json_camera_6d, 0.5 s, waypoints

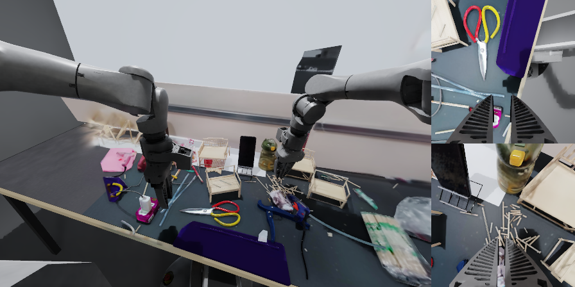R 283 143 772, -4 77 63, 98 -8 16, 12. L -163 191 584, -2 87 50, -6 50 -86, 35. Base. Camera 594, 1 -87 -50
{"right": {"position": [0.283, 0.143, 0.772], "rotation": [-0.170, -0.628, 0.759, 0.985, -0.077, 0.157], "gripper": 0.012}, "left": {"position": [-0.163, 0.191, 0.584], "rotation": [0.998, 0.044, -0.045, -0.061, 0.498, -0.865], "gripper": 0.035}, "base": [0.000, 0.000, 0.000]}

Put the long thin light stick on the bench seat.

{"right": {"position": [0.299, 0.177, 0.792], "rotation": [-0.133, -0.626, 0.769, 0.990, -0.056, 0.125], "gripper": 0.014}, "left": {"position": [-0.162, 0.191, 0.584], "rotation": [0.998, 0.042, -0.056, -0.070, 0.497, -0.865], "gripper": 0.035}, "base": [0.000, 0.000, -0.001]}
